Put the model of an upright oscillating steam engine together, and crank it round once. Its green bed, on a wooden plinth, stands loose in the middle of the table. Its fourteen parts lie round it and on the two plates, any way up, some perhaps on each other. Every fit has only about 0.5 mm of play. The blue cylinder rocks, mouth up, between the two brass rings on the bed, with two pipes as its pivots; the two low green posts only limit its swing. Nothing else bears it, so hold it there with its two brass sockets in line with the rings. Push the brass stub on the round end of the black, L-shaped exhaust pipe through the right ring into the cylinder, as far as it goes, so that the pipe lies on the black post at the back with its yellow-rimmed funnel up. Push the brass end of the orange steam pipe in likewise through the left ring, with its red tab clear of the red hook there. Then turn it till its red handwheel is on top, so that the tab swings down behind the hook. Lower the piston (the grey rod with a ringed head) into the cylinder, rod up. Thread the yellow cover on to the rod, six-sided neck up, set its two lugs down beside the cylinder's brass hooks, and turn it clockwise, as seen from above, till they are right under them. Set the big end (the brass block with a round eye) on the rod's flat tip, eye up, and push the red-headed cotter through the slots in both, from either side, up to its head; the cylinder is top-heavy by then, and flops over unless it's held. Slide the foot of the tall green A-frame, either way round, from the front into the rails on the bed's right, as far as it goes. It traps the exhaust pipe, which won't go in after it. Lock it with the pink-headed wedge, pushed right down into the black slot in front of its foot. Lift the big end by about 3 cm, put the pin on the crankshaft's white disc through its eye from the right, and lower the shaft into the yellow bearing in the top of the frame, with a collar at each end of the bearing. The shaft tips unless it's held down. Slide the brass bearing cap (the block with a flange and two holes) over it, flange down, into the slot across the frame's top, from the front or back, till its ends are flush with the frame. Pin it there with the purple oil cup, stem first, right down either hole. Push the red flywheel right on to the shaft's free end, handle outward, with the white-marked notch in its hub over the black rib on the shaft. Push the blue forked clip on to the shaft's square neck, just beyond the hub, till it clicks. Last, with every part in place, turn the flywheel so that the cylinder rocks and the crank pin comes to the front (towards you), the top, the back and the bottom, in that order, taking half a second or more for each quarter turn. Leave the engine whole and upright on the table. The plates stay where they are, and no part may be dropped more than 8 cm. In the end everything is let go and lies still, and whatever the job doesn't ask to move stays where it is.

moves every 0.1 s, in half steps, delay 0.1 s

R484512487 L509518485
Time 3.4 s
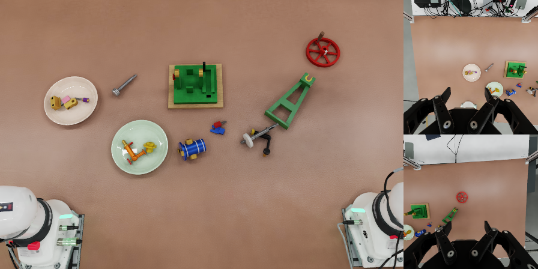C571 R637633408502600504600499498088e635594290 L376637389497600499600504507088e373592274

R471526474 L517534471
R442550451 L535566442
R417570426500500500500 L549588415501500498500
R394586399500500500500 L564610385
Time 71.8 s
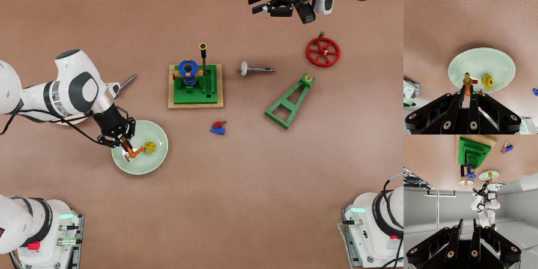C571 R532672403405515471530502405030e626609319 L435744321527585455582504557017e383595284

L496500501
hold
hold
hold
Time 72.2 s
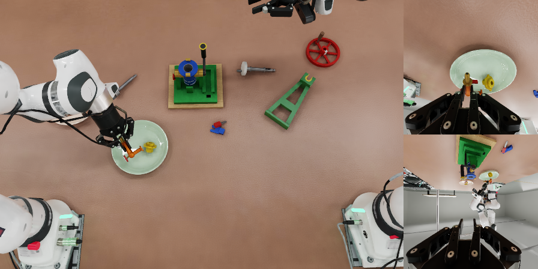C571 R532672403405515471530502405030e626609319 L434744321527585455581505558017e383595284

hold
hold
hold
hold
hold
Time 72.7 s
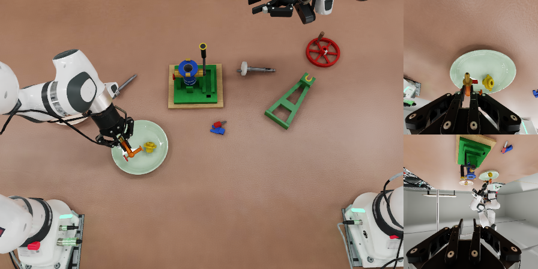C571 R532672403405515471530502405030e626609318 L434744322527585456581505558017e383594284

hold
R480506503494504493500
R460514506490510484500
R423526507480520470500
R392532507473526459500
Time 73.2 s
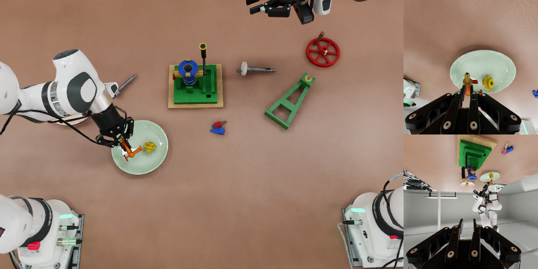C571 R529674404405518474526499404030e624609318 L434744322527586456581505558017e383594284

R363538506466534447500
R347544506462538439500
R343550509461540436500
R341550517461540436500
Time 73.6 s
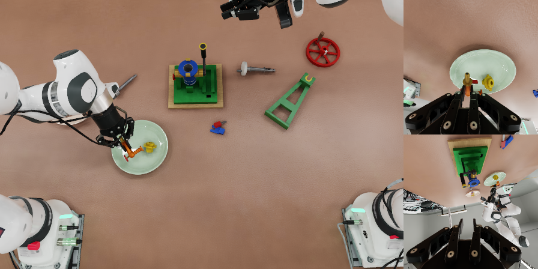C571 R509682405410541486505478403030e616608313 L434744322527586456581505558017e383594284

R353546529464538441500
R364550543468534448500
R393550550473528459500
R417550554480522468500
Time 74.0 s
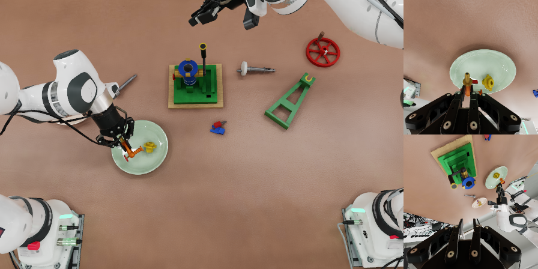C571 R488686402424565493477464410030e604611311 L434744322527586456581505558017e383594284

R451542550489514480500
R473530542493506487500
R489520532496502493500 L501490512501510504490
R498512523496500493500 L502478522501522506490
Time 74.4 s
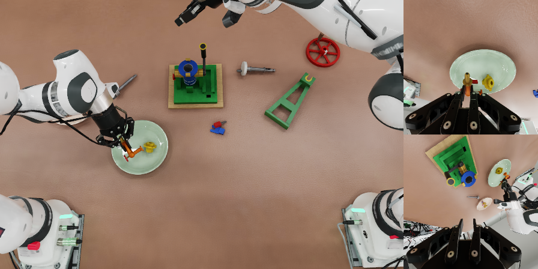C571 R480690406430571495467461414030e596618315 L434744322526586456582505558017e383594284

R498510515496500493500 L505464544504542509490
R497510511496498493500 L511450561503556512490
R495508512 L514448579504570516490
R491504513 L513454592504580517490
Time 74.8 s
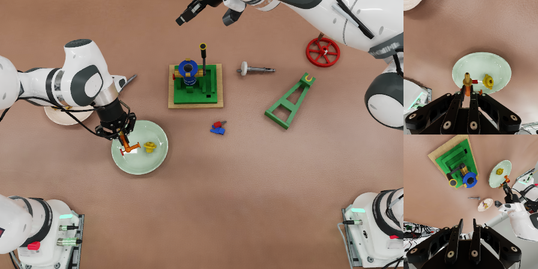C571 R481691407431573494466461414030e595620316 L433739327511589456592508539017e384595284

R492498510 L512468598503584520490
R493492506 L513482600501588520490
R498492500 L513494602499590521490
R501492498 L512500604497592521490
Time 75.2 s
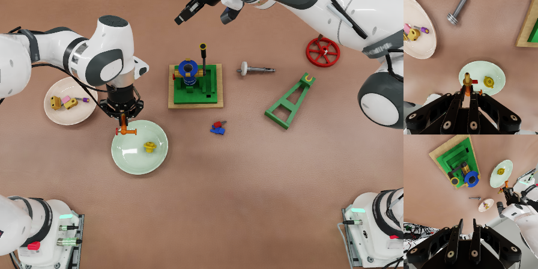C571 R479692409432573494466461414030e594622318 L433731341483592465598518499017e387596287

R503496497 L512502606497592521490
R503498495 L512502606498592523490
R505500495 L514504606498592523490
R505500495 L514506604498592525490
